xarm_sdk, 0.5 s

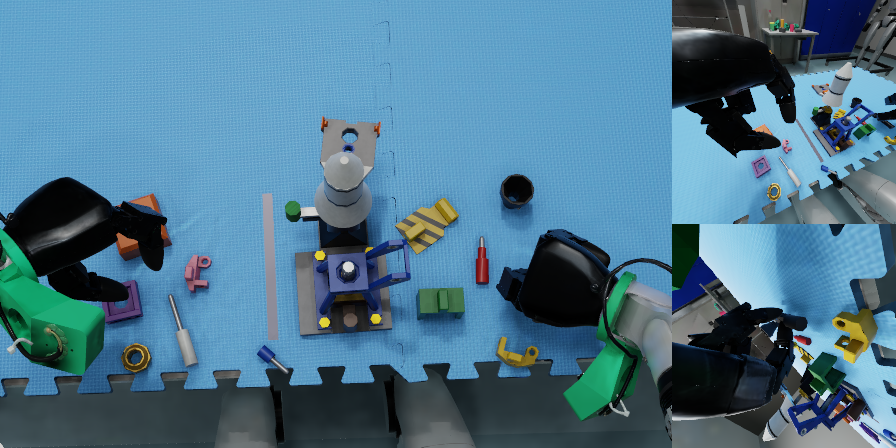R 307 -217 35, 46 -11 -88, 16 99 -4, 9, tips -2 76 131, -1 92 130, -43 38 56. L 300 200 190, -18 -32 -93, -61 78 -16, 28, tips 10 -69 133, 9 -101 134, -37 -38 67. Camera 79 29 1040, 29 -2 -96, -7 -100 0
right.set_servo_cartesian([306.9, -217.1, 34.8, -177.5, 28.1, 172.0])
right.set_gripper_position(70)
right.move_thumb(-1.5, 75.7, 130.9)
right.move_index(-1.4, 92.3, 129.8)
right.move_middle(-42.9, 38.4, 56.2)
left.set_servo_cartesian([299.8, 199.7, 190.5, -170.5, -19.6, -145.2])
left.set_gripper_position(227)
left.move_thumb(10.0, -69.0, 132.9)
left.move_index(8.6, -100.7, 133.7)
left.move_middle(-37.5, -37.6, 66.6)

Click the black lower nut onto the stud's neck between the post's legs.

right.set_servo_cartesian([308.1, -217.5, 62.2, -179.9, 18.9, 168.6])
right.set_gripper_position(0)
right.move_index(-1.4, 92.5, 129.9)
left.set_servo_cartesian([293.4, 178.3, 195.4, -164.2, -10.8, -153.4])
left.set_gripper_position(280)
left.move_thumb(10.0, -69.1, 132.8)
left.move_index(8.6, -100.6, 133.7)
